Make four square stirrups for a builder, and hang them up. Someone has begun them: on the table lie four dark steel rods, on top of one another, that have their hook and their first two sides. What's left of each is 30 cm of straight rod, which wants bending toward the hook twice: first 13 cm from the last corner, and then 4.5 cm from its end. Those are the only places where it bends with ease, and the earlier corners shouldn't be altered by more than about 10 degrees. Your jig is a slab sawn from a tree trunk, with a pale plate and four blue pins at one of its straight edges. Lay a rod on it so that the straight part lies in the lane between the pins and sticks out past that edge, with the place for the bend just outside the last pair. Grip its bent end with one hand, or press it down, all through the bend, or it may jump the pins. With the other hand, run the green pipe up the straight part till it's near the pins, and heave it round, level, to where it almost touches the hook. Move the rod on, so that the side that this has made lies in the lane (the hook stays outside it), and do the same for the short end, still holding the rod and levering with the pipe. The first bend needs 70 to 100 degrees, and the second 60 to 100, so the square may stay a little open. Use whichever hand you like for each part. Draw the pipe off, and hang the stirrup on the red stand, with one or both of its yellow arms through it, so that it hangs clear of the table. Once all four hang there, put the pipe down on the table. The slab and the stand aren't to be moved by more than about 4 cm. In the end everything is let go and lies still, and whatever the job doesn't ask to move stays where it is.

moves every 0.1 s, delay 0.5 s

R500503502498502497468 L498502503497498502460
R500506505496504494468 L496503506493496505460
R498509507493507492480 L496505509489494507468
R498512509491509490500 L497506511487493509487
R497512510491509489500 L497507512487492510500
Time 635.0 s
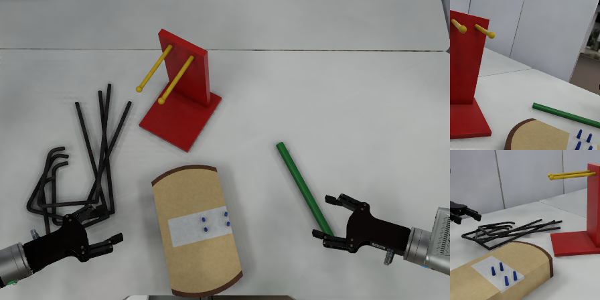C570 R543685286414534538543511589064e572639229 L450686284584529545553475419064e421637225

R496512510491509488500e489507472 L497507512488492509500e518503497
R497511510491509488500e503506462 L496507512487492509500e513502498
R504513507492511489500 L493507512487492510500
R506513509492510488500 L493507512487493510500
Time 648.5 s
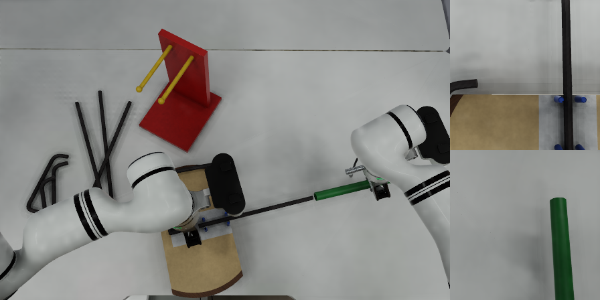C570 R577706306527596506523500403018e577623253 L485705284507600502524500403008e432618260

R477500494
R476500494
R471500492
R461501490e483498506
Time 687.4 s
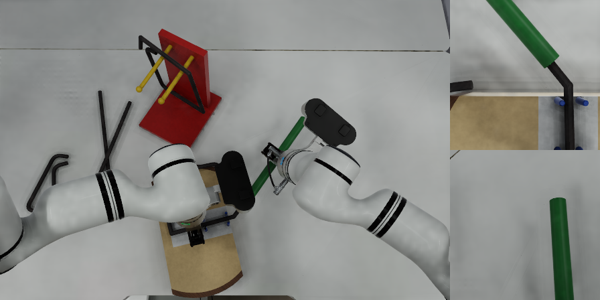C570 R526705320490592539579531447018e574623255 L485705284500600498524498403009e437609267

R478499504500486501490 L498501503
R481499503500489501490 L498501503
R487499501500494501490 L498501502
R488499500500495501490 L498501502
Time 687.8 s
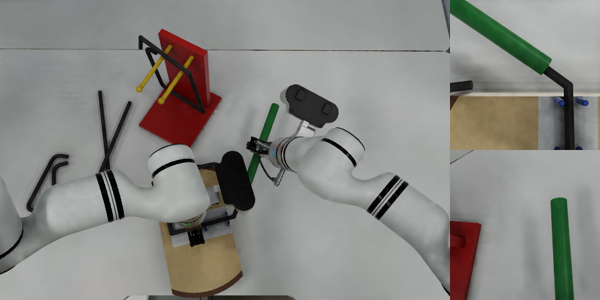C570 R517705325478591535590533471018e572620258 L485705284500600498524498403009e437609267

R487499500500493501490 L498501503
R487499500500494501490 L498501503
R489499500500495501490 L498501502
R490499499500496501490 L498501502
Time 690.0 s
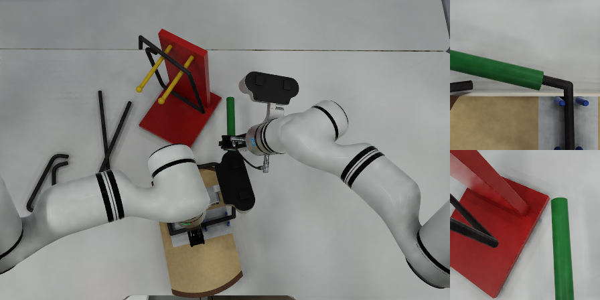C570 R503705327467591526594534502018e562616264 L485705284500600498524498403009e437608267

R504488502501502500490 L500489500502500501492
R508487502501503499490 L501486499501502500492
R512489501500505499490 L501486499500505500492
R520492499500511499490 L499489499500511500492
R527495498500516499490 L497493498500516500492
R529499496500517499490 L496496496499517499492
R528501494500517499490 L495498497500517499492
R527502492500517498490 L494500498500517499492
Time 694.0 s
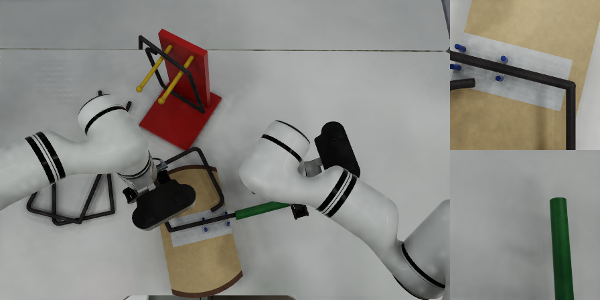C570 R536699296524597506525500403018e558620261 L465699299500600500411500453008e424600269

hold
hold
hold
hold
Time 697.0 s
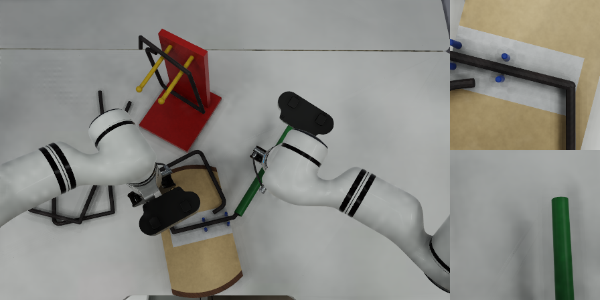C570 R522705318497595531587517454018e566617263 L466705300499600503412501453008e426603268

R477499502500484504490
R479499501500486504490e492502500
R482499500500489504490e492503499
R489500499500495502490
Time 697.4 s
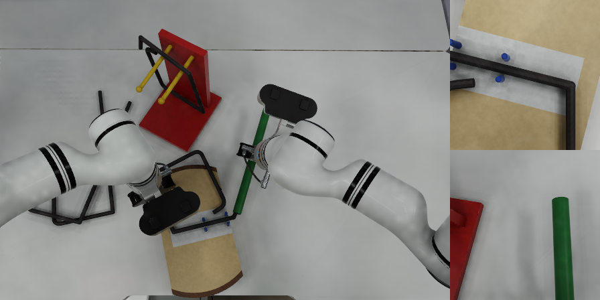C570 R514705322486594530595522476018e566615264 L466705300499600503412501453008e426603268

R490500498500496502490
R488499498500494502490
R488499498499494502490
R489499498499495502490
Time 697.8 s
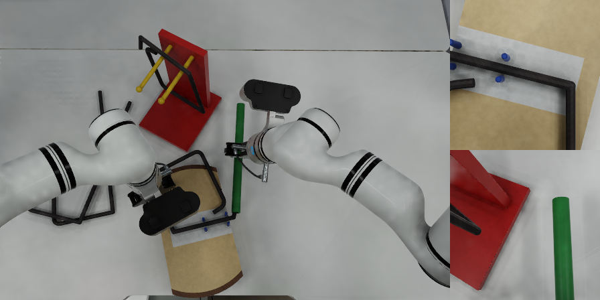C570 R507705323475593526596527498018e564615264 L466705300499600503412501453008e426603268

R490499498499495502490
R490499498500495502490
R490499498500496502490
R491499498500496501490
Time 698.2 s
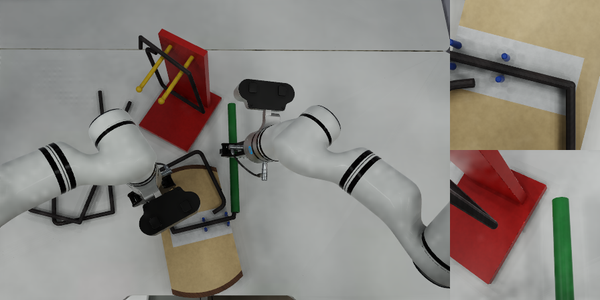C570 R504705323471593524596528506018e563615264 L466705300499600503412501453008e426603268

R493499498
R494499498
R495499498
R495499498
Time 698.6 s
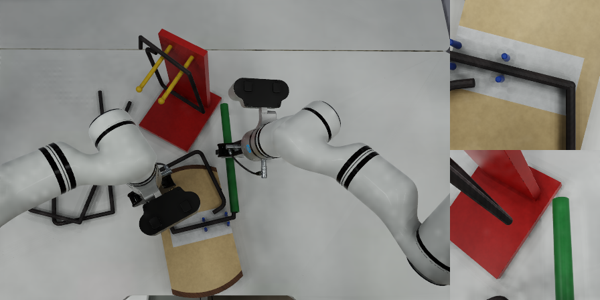C570 R502705323469592522595530511018e561615265 L466705300499600503412501453008e426603268

R495499498
R496499499
R497499499
R498500499
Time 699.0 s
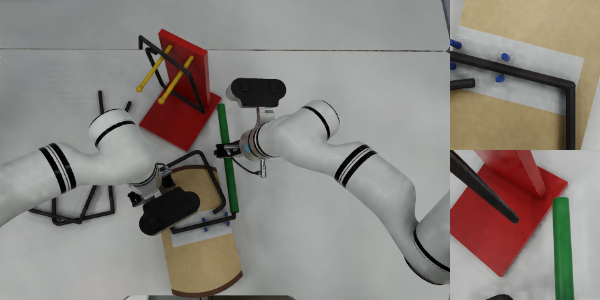C570 R501705323468592521595530513018e560615265 L466705300499600503412501453008e426603268

R498500499
hold
hold
hold
R507501501499507501490 L500500499
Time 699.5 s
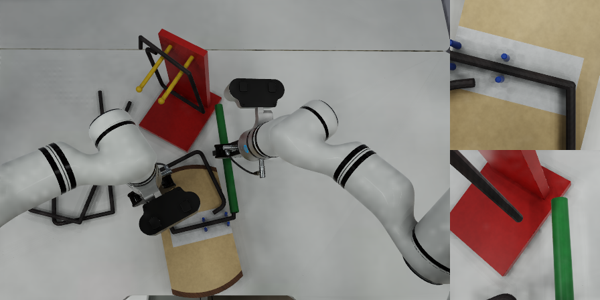C570 R500705323468592521594530514018e561615265 L466705300499600503411501453008e426603268

R515502503498513501490 L500500498
R515494505499511501490 L501492498
R512485506501506500490 L501485499
R509481511502503500490 L502481500
R507481515502501501490 L503480500
R507486527 L502485500
R507490538501501501490 L502490500
R505493531 L502493499
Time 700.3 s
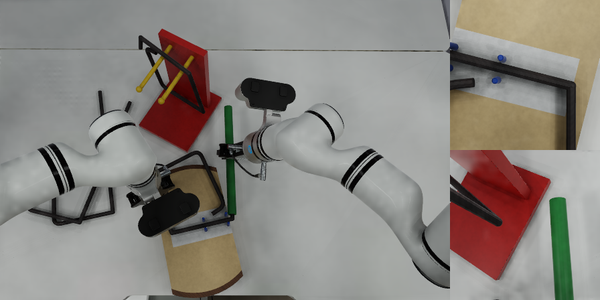C570 R503703322468592523595533500018e563615265 L465703299498600503411500454008e425602269

R517496517501505500490 L502494500499496497492
R532500510501509499490 L503493500498492493492
R548502512501512498490 L502493500498489492492
R535502509501507498490 L501496500499492495492
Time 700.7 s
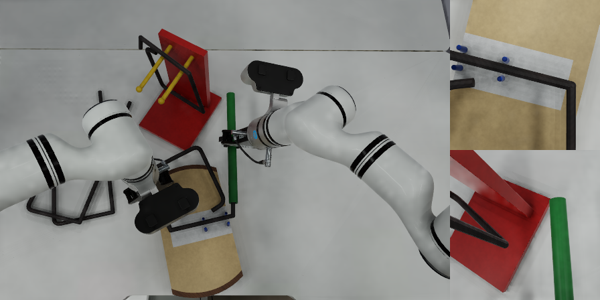C570 R504698328466591523594535500018e564612266 L465698299498600503411500454008e424599270

R532503500500510496490e516508492 L502495500499491493492
R535504492498515495490e519510489 L503492500498487489492
R532506495499510495490 L500494501498490492492
R533505495499511494490 L499495500499490492492e483507489
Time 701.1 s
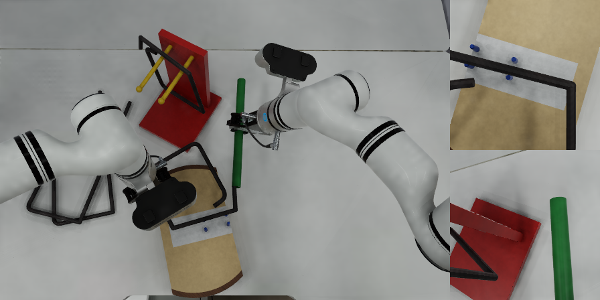C570 R509696334466590526592537491018e564610267 L466695299503600502415504448008e421598269

R536504491498515494490 L503492499499486489492e478509484
R531504495498509495490 L499495500499490493492
R532504496498510495490 L498494501499490493492
R536504492498516494490 L502491501499486489492
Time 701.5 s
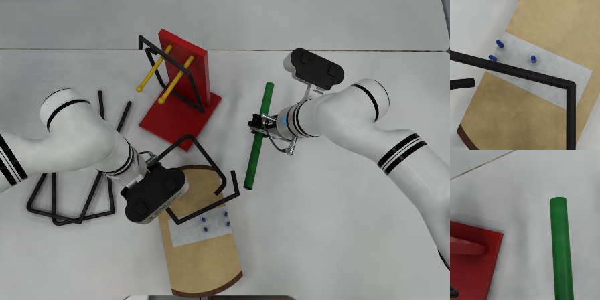C570 R520697332473592529591534476018e571613264 L466693300513599502424511436008e415599266

R531504494499510494490 L499494501500490492492
R531504494499510495490 L499494499500490492492
R536503492498515495490 L502490501500486489492
R531504494498510495490 L499493501499490493492
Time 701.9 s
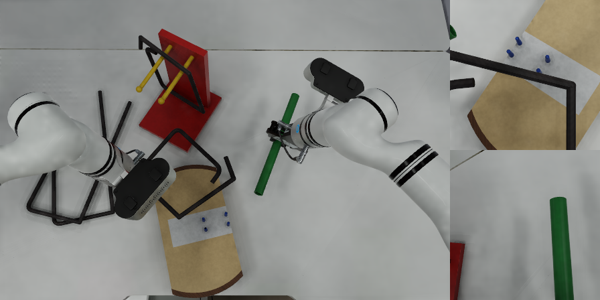C570 R529698328482594528587529460018e575614262 L466691300523597503435518426008e408601262

R531503495498511495490e503506494 L499494500499490493492
R536503491498516494490e503507493 L502490501500486489492
R529504492498510495490 L500493501500490492492
R528503493498510495490 L498494500499490492492
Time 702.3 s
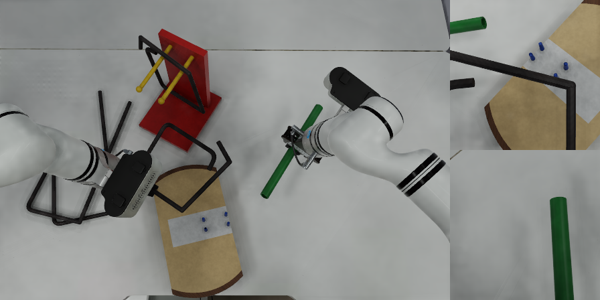C570 R538700323491596527579524443018e578615260 L466689300534594508451525416008e402603256

R536503491498516494490 L501490502499486489492
R531503494498510495490 L499493502500490493492e493509481
R529502494498510495490 L500493501500490492492e494511480
R536502490498516494490 L502491500500486489492
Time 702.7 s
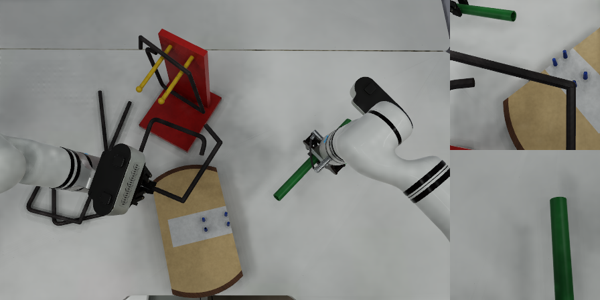C570 R548701319500597524569517429018e580617258 L466687300543590513467529410008e396605249

R531502493498511495490 L500494500499490492492
R531502493498511495490 L499494501499491492492
R536503490498516494490e501504495 L501490504500486489492
R531502493498510495490e501504496 L501493502500490492492
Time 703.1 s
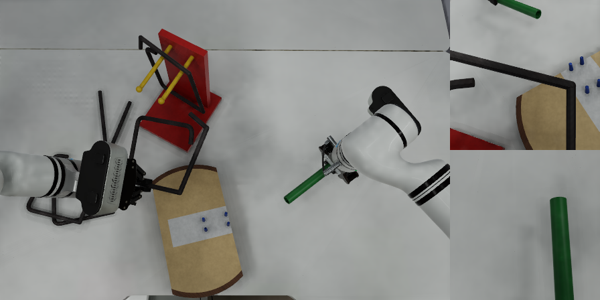C570 R557703315508598519557511419018e581618256 L465684301549585519484531406008e393608242

R529503491497510496490 L501494502499491492492
R535503488497516495490 L502491505499487489492
R530502491498511495490 L501493503500490492492
R517499499500503496490 L502494503499490492492
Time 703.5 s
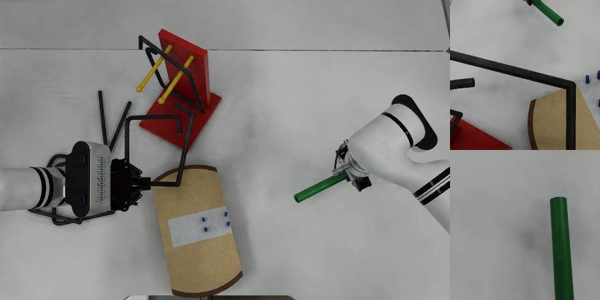C570 R568704310517598512538505408018e582618256 L465682301556577529507530405008e390611233

R509498502 L502492507499487488492
R509499502 L502492509498485486492
R508499502 L503494509497484486492
R509499502 L504494511497485486492e514518482
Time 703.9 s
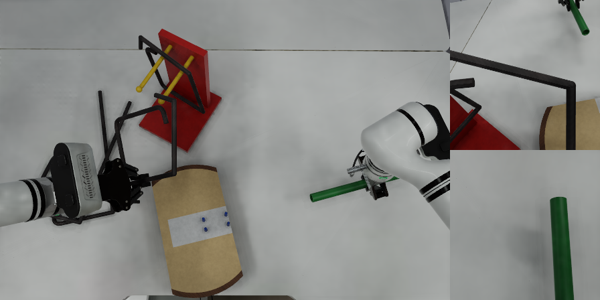C570 R576705306521598506525500403018e582619255 L465680302560572535521528406008e390614226

R506499501 L505495512497486486492e517519484
R504499501 L506497513496486485492
R502499500 L507497515496487484492
L506497517496487484492
